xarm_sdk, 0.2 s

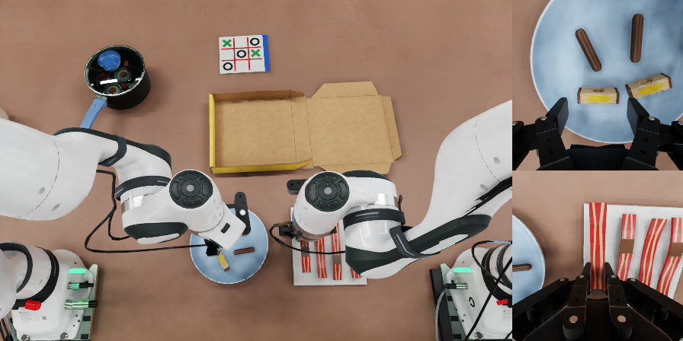R 95 -88 64, 0 1 -100, 5 -100 -1, 19. L 105 134 56, 0 1 -100, -99 -14 0, 65. Camera -108 16 1032, 36 1 -93, 0 -100 -1
right.set_servo_cartesian([95.1, -88.1, 64.0, -179.4, -0.1, 2.9])
right.set_gripper_position(189)
left.set_servo_cartesian([105.1, 134.5, 56.1, 180.0, 0.4, -81.8])
left.set_gripper_position(634)

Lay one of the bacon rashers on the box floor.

right.set_servo_cartesian([156.6, -55.0, 87.4, -180.0, 0.2, 3.5])
right.set_gripper_position(3)
left.set_servo_cartesian([105.1, 134.5, 56.0, 180.0, 0.3, -81.8])
left.set_gripper_position(629)
